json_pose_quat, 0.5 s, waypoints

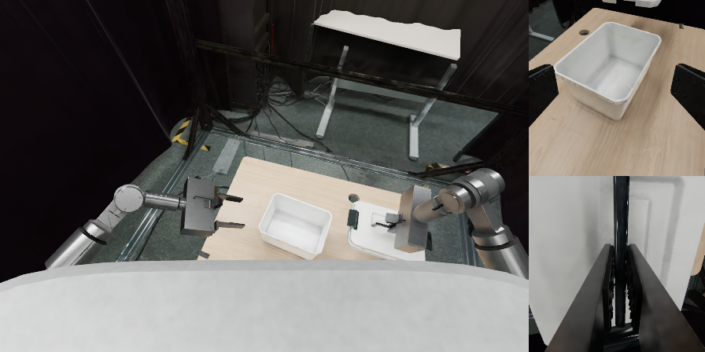R 371 -409 218, 20 -6 -98, 93 -32 21, 7. L 413 82 254, 9 -86 -50, -99 -10 0, 83. Base. Camera 62 0 981, 56 0 -83, 0 -100 0
{"right": {"position": [0.371, -0.409, 0.218], "rotation": [0.084, 0.810, 0.578, 0.061], "gripper": 0.007}, "left": {"position": [0.413, 0.082, 0.254], "rotation": [0.332, 0.644, -0.581, 0.370], "gripper": 0.083}, "base": [0.000, 0.000, 0.000]}

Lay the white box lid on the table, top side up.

{"right": {"position": [0.370, -0.410, 0.183], "rotation": [0.084, 0.810, 0.577, 0.060], "gripper": 0.000}, "left": {"position": [0.413, 0.082, 0.218], "gripper": 0.082}}
